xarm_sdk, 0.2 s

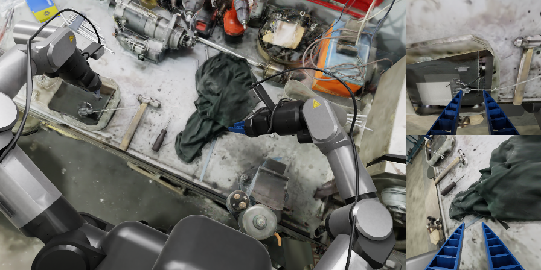R 435 31 113, -19 70 -69, 79 -31 -53, 28. L 363 493 106, 1 -3 -100, 1 -100 3, 34. Camera 141 10 996, 25 11 -96, 40 -92 0
right.set_servo_cartesian([435.5, 31.1, 112.8, -142.1, -29.7, 47.4])
right.set_gripper_position(233)
left.set_servo_cartesian([362.8, 493.1, 106.4, 178.2, -0.6, 0.7])
left.set_gripper_position(283)

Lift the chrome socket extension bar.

right.set_servo_cartesian([461.0, -15.1, 61.4, -162.0, -18.2, 54.6])
right.set_gripper_position(234)
left.set_servo_cartesian([362.8, 493.2, 106.4, 178.2, -0.6, 0.7])
left.set_gripper_position(286)
